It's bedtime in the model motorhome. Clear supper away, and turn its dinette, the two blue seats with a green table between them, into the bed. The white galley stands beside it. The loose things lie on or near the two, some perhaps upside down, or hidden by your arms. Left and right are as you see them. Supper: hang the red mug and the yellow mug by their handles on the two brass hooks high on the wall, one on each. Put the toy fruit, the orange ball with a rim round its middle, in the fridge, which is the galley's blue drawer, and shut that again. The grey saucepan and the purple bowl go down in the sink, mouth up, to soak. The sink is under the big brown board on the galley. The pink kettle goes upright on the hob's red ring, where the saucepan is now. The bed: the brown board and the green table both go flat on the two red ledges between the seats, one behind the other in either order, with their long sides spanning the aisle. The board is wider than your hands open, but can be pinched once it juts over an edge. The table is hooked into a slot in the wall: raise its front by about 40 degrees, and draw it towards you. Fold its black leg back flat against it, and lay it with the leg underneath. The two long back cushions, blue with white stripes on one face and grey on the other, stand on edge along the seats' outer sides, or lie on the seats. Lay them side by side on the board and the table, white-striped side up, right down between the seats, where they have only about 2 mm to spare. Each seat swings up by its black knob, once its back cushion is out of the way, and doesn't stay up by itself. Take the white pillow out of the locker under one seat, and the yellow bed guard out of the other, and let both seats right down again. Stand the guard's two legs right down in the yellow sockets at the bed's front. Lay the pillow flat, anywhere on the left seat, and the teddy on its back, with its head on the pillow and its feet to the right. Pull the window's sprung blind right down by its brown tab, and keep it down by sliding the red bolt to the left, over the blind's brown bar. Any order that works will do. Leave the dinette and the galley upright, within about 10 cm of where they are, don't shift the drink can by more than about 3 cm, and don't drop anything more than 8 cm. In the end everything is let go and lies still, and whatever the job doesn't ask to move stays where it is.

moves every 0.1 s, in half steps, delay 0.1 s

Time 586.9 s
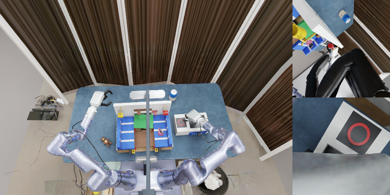C560 R588813380486598488439501580057e613711306 L441753397587545522511439579051e399704308

R451476491518492496500
R432474484517492502500
R458482490511496501500e518518469
R454480488513496502500e515522470
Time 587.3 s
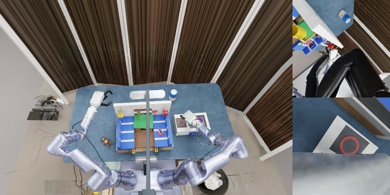C560 R577808378490600499434494575057e616712300 L441753397587545522511439579051e399704308

R449474486521492495500
R437472484518492500500
R442466482522490496500
R441458479530488490500
